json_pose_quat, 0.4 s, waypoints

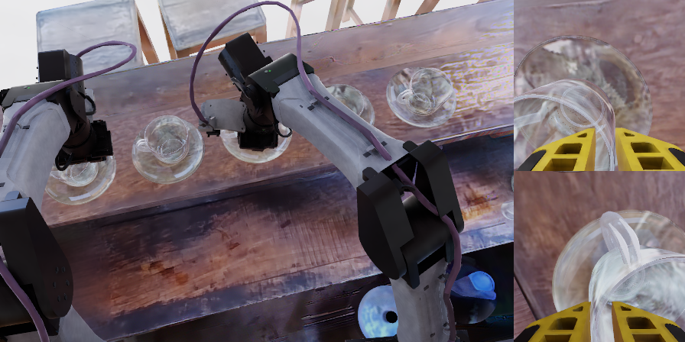R 410 -3 209, 17 16 -97, 98 -11 16, 13. L 394 299 209, 15 17 -97, 14 -98 -15, 13. Camera 50 17 940, 36 -3 -93, -8 -100 0
{"right": {"position": [0.410, -0.003, 0.209], "rotation": [0.000, -0.737, -0.666, -0.117], "gripper": 0.013}, "left": {"position": [0.394, 0.299, 0.209], "rotation": [0.082, -0.991, -0.064, -0.079], "gripper": 0.013}}

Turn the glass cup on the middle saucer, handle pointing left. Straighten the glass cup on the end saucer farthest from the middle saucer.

{"right": {"position": [0.407, -0.006, 0.216], "rotation": [0.000, -0.737, -0.666, -0.111], "gripper": 0.034}, "left": {"position": [0.393, 0.297, 0.213], "rotation": [0.082, -0.992, -0.063, -0.072], "gripper": 0.034}}
